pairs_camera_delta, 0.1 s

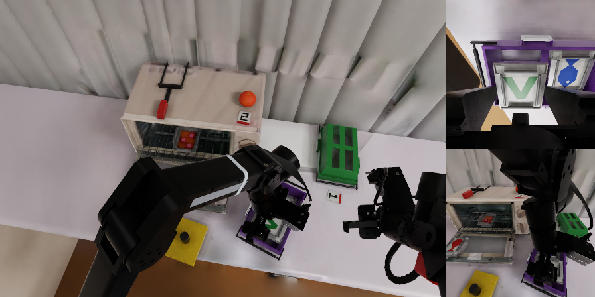R 296 135 598, -2 4 100, -100 5 -2, 30. L 111 181 730, 23 64 73, 48 -73 48, 66. Camera 793, 0 -53 -84

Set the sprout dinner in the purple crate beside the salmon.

R: position x=+0 y=+0 z=+0 rotation rx=+0.1 ry=+0.0 rz=-0.1 grip=+1 | L: position x=+1 y=+5 z=+15 rotation rx=+0.5 ry=+0.3 rz=-0.3 grip=-3
